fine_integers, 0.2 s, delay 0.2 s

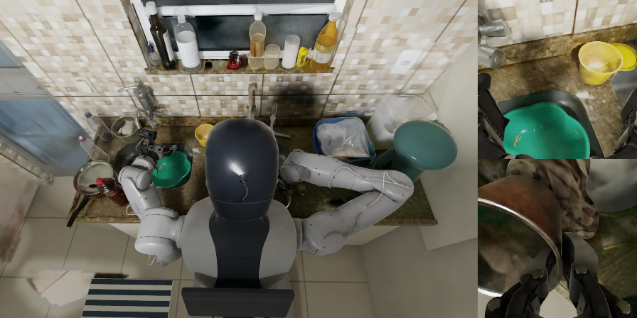R 263 -181 91, 5 7 -100, 85 -53 0, 5. L 453 339 202, 92 -28 -27, -28 -96 3, 121. Camera -178 -21 1135, 49 3 -87, 2 -100 -2
26331,-18060,9137,-27065,-15058,-1180,526,45345,33871,20171,23346,-3009,17676,12060

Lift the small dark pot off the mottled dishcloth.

26435,-18097,11142,-27061,-15054,-1212,0,45345,33871,20171,23346,-3009,17676,12060
